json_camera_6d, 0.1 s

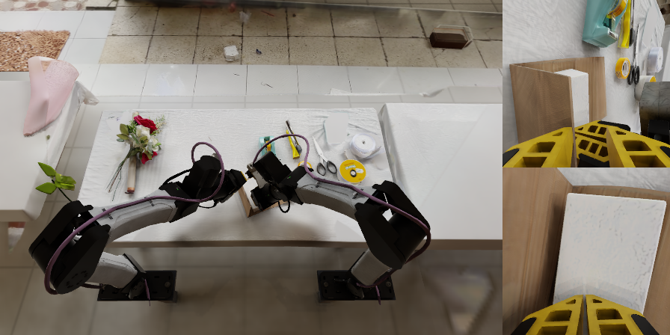R 21 94 924, -39 26 88, 80 -39 47, 1. L -34 45 886, 62 -11 77, 59 -58 -56, 23. Camera 911, 0 -47 -88
{"right": {"position": [0.021, 0.094, 0.924], "rotation": [-0.460, -0.886, 0.051, 0.796, -0.386, 0.467], "gripper": 0.001}, "left": {"position": [-0.034, 0.045, 0.886], "rotation": [-0.512, -0.807, 0.294, 0.591, -0.579, -0.562], "gripper": 0.023}}

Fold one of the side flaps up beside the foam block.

{"right": {"position": [0.028, 0.106, 0.931], "rotation": [-0.474, -0.875, 0.100, 0.805, -0.384, 0.453], "gripper": 0.003}, "left": {"position": [-0.048, 0.059, 0.905], "rotation": [-0.525, -0.799, 0.293, 0.655, -0.599, -0.461], "gripper": 0.022}}
